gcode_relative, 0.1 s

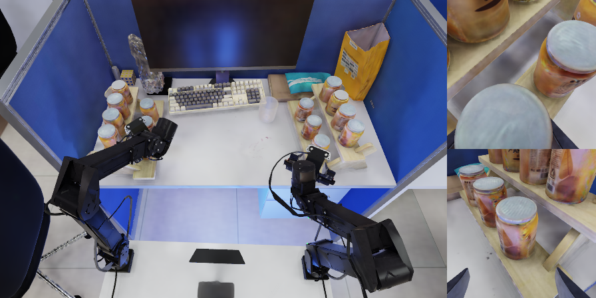R 327 -320 128, 84 -41 -34, -44 -90 0, 79. L 376 284 115, 53 53 -66, 71 -70 0, 63. Camera -181 -23 925, 56 2 -83, 4 -100 1

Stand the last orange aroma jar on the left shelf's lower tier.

T1 G91 G1 X0.0 Y0.0 Z0.0 A0.0 B0.0 C0.0 S79.6
T2 G91 G1 X0.0 Y0.0 Z0.0 A-0.2 B0.1 C0.0 S22.2
